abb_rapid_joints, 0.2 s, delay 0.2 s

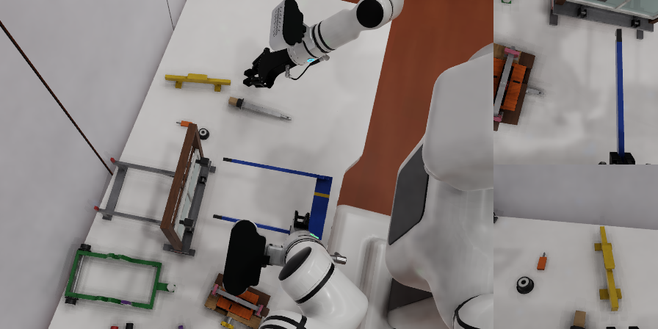R joints 40 68 -6 96 -31 -39 -44, 383 -282 50, 65 14 -74, 19 -98 -2, 15. L joints -73 -67 -10 -130 -51 41 55, 204 49 140, 9 -39 -92, 9 -91 40, 6. Camera 227 260 949, 11 -36 -93, -96 -29 0
T_ROB_R: MoveAbsJ [40.1,68.0,-5.6,96.3,-30.9,-38.8,-44.0], vmax, fine, tool0;
T_ROB_R: g_MoveTo 15.4;
T_ROB_L: MoveAbsJ [-72.7,-66.8,-10.5,-129.9,-50.7,40.7,55.0], vmax, fine, tool0;
T_ROB_L: g_MoveTo 5.8;

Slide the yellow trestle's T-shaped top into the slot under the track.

T_ROB_R: MoveAbsJ [40.8,69.0,-6.2,95.6,-29.8,-40.0,-44.7], vmax, fine, tool0;
T_ROB_L: MoveAbsJ [-86.2,-84.6,-7.9,-120.8,-55.5,57.1,46.4], vmax, fine, tool0;
T_ROB_L: g_MoveTo 0.0;
